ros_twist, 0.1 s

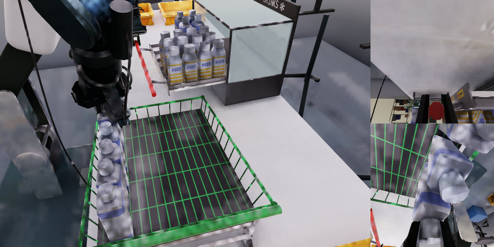R 102 -423 231, -14 32 -94, -93 -38 1, 25. L 204 201 130, 3 -57 -82, 100 6 0, 15. Camera 195 -957 575, 15 76 -63, 98 -21 -3

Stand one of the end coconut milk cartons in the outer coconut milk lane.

right_twist: {linear: {x: 0.098, y: 0.097, z: 0.166}, angular: {x: 0.02, y: 0.00, z: 0.04}}
right_gripper: {position: 0.000}
left_twist: {linear: {x: 0.000, y: 0.000, z: 0.000}, angular: {x: 0.00, y: 0.00, z: 0.00}}
left_gripper: {position: 0.000}
